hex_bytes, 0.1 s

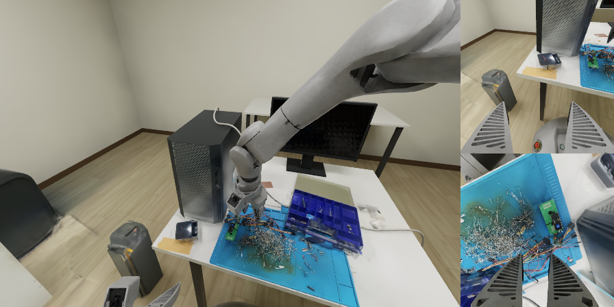R 81 559 506, 11 96 25, -75 -8 65, 52. L -209 574 261, -2 65 76, 100 1 2, 119. Base. Camera 641, 0 50 87, 100 0 0

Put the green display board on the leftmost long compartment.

83B81E8097EE7ED73690F80080080080080080002B800800800
